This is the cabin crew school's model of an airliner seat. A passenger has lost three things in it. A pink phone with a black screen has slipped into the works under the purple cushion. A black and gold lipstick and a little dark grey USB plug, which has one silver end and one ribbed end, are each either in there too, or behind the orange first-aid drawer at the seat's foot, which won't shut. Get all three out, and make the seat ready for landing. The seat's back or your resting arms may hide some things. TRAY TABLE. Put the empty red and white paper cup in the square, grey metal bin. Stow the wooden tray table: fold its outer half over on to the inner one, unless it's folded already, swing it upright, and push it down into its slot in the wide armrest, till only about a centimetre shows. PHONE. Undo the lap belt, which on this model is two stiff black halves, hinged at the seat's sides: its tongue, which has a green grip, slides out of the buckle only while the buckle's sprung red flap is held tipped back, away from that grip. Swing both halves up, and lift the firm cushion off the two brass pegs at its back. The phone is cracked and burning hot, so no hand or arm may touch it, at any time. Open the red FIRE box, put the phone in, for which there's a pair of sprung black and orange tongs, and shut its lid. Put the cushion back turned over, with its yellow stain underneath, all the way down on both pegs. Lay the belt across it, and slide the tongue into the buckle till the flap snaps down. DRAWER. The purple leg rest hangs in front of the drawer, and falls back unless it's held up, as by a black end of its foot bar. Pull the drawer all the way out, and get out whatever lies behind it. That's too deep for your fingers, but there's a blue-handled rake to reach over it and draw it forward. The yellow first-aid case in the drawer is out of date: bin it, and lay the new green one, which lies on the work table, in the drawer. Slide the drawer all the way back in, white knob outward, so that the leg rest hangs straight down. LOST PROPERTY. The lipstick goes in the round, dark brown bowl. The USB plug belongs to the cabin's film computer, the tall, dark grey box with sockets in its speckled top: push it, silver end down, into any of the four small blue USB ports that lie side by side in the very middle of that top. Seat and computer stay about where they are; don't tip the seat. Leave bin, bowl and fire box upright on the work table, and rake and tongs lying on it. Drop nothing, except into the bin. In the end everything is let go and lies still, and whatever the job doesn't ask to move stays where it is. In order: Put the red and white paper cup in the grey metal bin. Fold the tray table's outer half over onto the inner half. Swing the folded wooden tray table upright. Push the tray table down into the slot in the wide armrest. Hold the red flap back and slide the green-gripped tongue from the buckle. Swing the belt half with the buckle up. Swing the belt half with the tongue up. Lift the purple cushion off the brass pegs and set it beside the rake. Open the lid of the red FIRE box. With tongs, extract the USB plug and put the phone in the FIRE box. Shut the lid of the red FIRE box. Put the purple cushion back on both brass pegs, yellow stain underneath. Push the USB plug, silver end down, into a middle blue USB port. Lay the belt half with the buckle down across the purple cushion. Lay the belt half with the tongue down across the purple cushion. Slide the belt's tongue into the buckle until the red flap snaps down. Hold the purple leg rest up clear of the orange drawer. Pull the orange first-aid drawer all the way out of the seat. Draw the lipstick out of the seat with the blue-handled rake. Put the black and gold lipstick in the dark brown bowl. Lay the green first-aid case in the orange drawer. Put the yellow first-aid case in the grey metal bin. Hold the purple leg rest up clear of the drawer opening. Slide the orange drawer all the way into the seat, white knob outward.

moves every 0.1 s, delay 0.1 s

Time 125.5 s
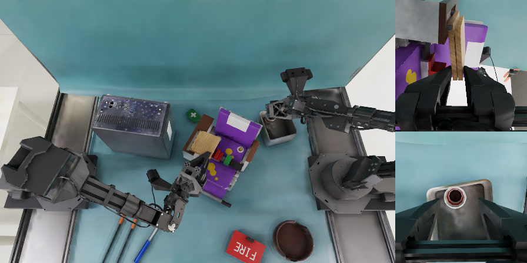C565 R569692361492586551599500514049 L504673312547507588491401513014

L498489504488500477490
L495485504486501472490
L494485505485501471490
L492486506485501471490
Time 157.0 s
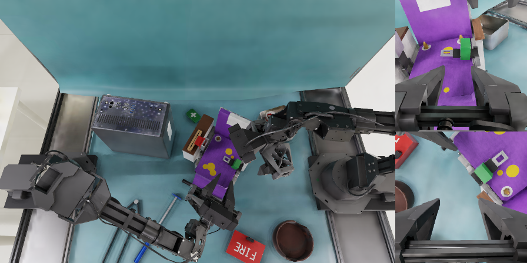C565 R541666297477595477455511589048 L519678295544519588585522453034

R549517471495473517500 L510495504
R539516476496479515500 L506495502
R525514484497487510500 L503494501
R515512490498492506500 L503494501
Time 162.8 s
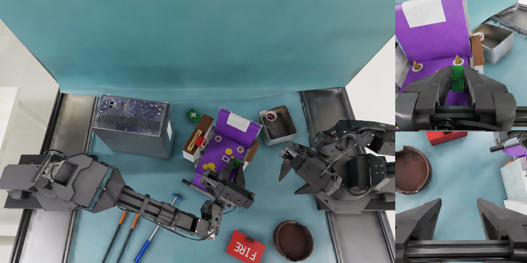C565 R558671287465586464427499568046 L526677307543519589586521454016

L501510499501500502493
L502509499504500507490
L503508498506500512490
L504507498511500523490
L505506497515499531490
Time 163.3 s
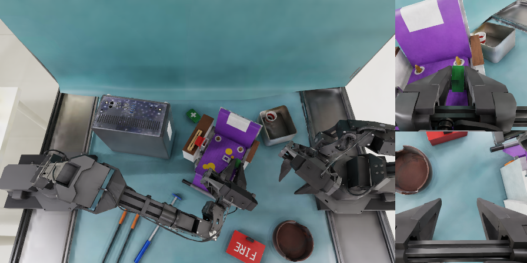C565 R559671287465586464427499568046 L527676307541517590582536456016

L507507496518499535490
L508508495519499536490
L508510496520500536490
L507511497520501536490
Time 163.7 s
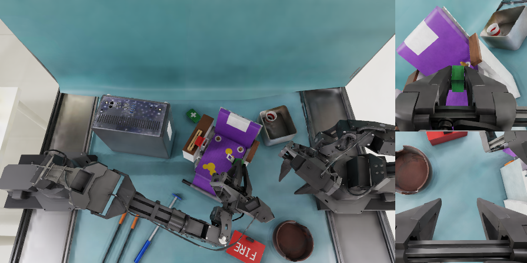C565 R559671287465586464427499568046 L530675305535511593556577470016

L507513497520502536490
L506515497520502536490
L505517498520502537490
L504518499519502537490
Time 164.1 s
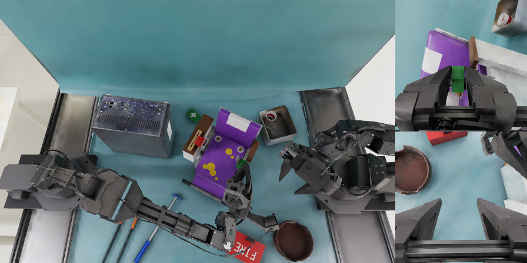C565 R559671287465586464427499568046 L534675303537501593517598492016

L501518500515501531490
L499519501512500525490
L497517503507498515490
L496516504504497508490
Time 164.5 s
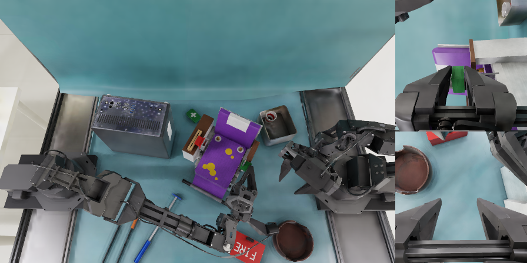C565 R559671287465586464427499568046 L536676301541498591488599508016

L495515504502497505518
L494513505501497504518
L496512503500498502513
L498512502
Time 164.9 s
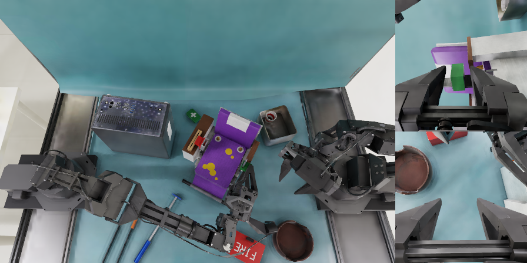C565 R559671287465586464427499568046 L535677302539498592485599509033

L498511501
L498512501
L498511501
L495511494
L493510487
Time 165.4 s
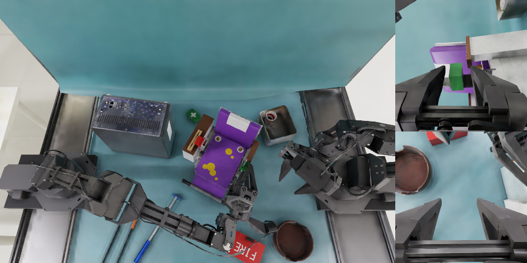C565 R559671287465586464427499568046 L534678303538498592484598509033

L488507470
L483507455
L480506445
L480506443
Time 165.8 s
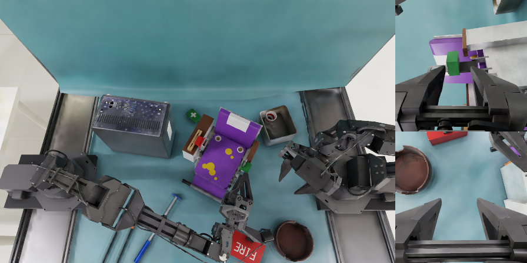C565 R559671287465586464427499568046 L529679292537498593484598509033

L477508459499504499500
L475508474498506497500
L470508495497508496505
L468503507496510494505
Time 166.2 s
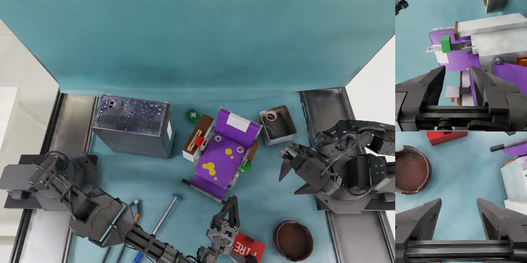C565 R559671287465586464427499568046 L520684281543498590486599508035

L467505513495512494505
L466507513495513494500
L467507511496512495500
L469507509497512495500
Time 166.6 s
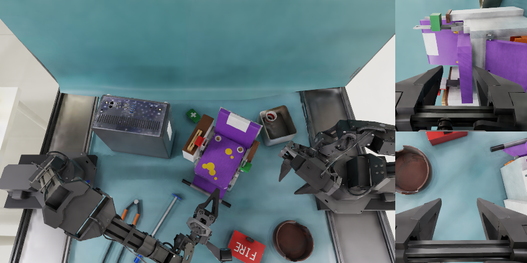C565 R559671287465586464427499568046 L508687288554500584495600504039

L476505506497509496500
L483504503498507497500
L491502500499504499500
L495501498
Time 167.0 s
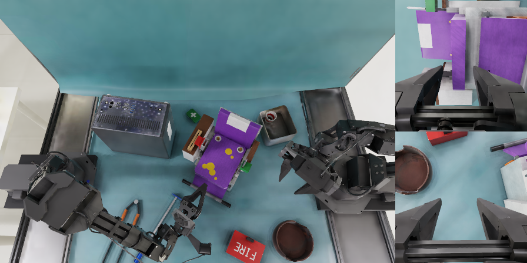C565 R559671287465586464427499568046 L502689291561500580499600501039

L498499497
L498499496
L498499496
L498499496
L498500496
L498500497
L498500497
L498500498
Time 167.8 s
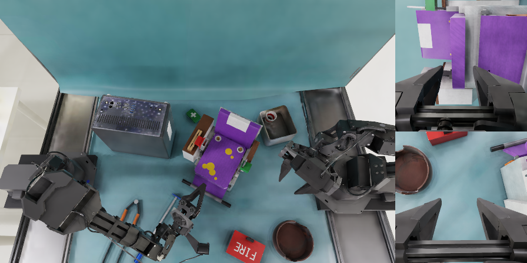C565 R559671287465586464427499568046 L502689290561500579498600501039

hold
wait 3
L502500503
L505500507
L509499514
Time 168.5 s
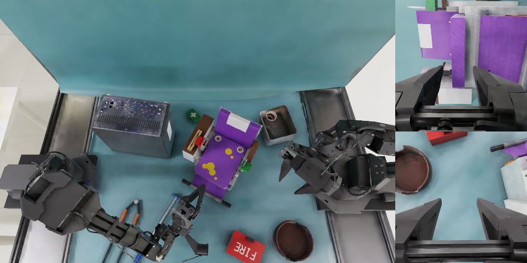C565 R559671287465586464427499568046 L502689290562500578499600501039

L513499521
L515499525
L515499524
L513499518
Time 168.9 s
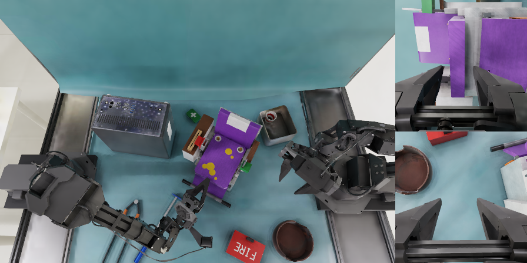C565 R559671287465586464427499568046 L506689296562500578498600501039

L511499513
L508500507
L505500503
L504499502
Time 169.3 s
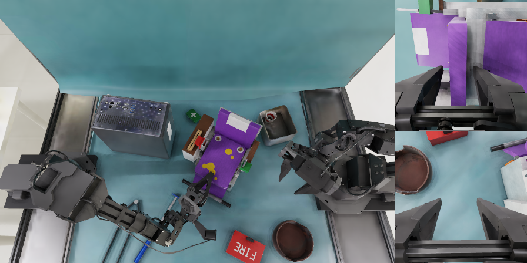C565 R559671287465586464427499568046 L508689299562500578498600501039

L504500502
L504500502
L503500502
L503501502
L503500502
L503501502
L503501502
L503501502
L503501502
L502502502
L501503501
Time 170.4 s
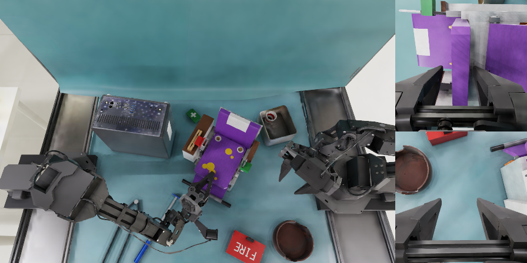C565 R559671287465586464427499568046 L509688299562500579500600500039

L500503501
L500503501
L500502501
L500503501
L500503500
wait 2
L500501500500500500460
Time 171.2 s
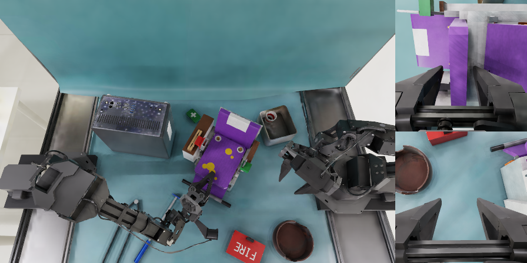C565 R559671287465586464427499568046 L509689299562500579499600501039

L500500500500500500460
L500499500502500499475
L500498500504500498480
L499495500508500495480
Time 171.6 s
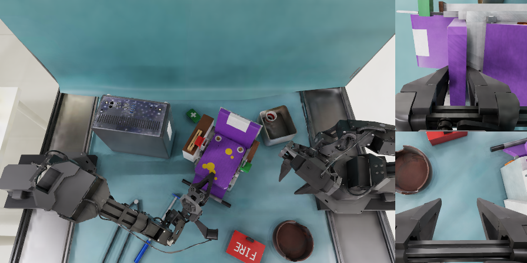C565 R559671287465586464427499568046 L509689299562498578499600503020

L498494500511500493480
L498488501509500494490
L498481500506500495490
L499474500503499496490
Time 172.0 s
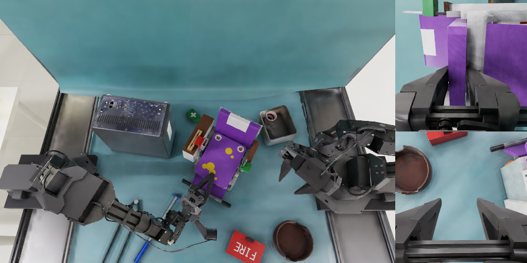C565 R559671287465586464427499568046 L509688299562488577504599512020

L498469501502499497490
L499469502495499501490
L499471503489500503490
L498478503488500504490
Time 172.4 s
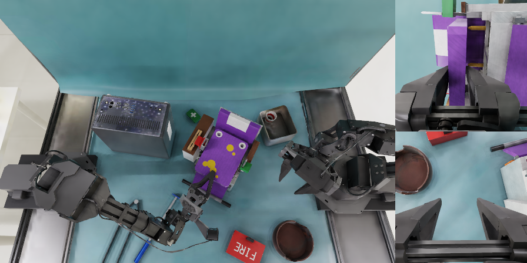C565 R559671287465586464427499568046 L509680299562492578502600509020

L497482503490500503490
L497489502495499502490
L497493502
L497495502
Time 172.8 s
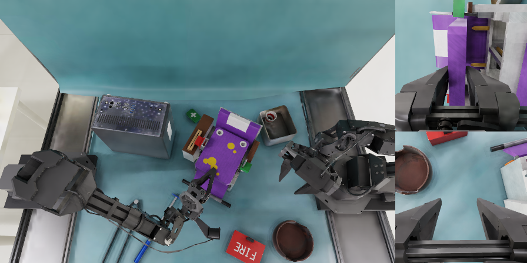C565 R559671287465586464427499568046 L509677300562500579498600502020

L498494501
L498494501
L498494501
L498494501
L498494501
L498495501
L498497501
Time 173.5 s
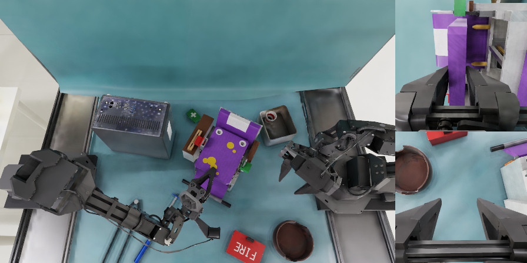C565 R559671287465586464427499568046 L509676300561500579499600501020

L499498500
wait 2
L495497494498500501490
L492494487496500502490
L486489472492501504490
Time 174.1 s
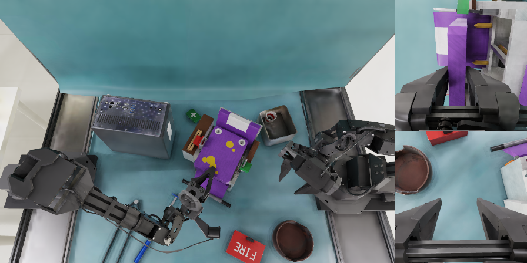C565 R559671287465586464427499568046 L508674299561502579498600499020

L480485459489501505490
L477483452487501506490
L477481450485501505490
L481484457479499501490
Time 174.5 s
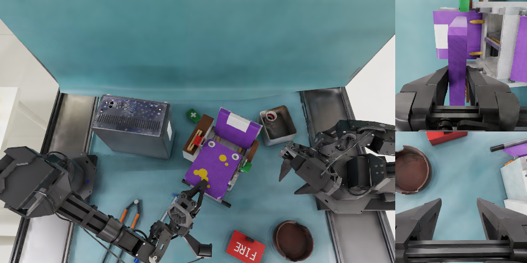C565 R559671287465586464427499568046 L500670285560518578490598485020

L485487464474497498490
L491494474466493493490
L495499482460489490490
L496504486458485489490
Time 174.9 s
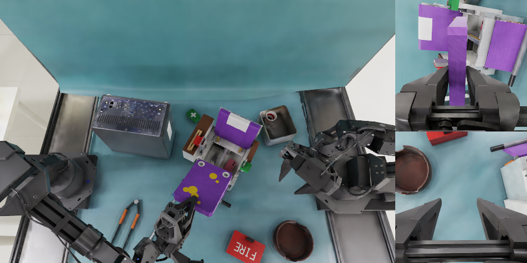C565 R559671287465586464427499568046 L495667275556544570497586449020

L496506489458482489490
L495508491459478490490
L495509491460476491490
L493510489462473493490
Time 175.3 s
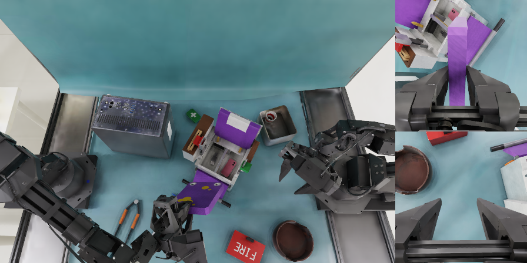C565 R559671287465586464427499568046 L491671273545570555524550417020

L492511487463471495490
L491512484466468498490
L491511483468466500490
L490511483471465504490
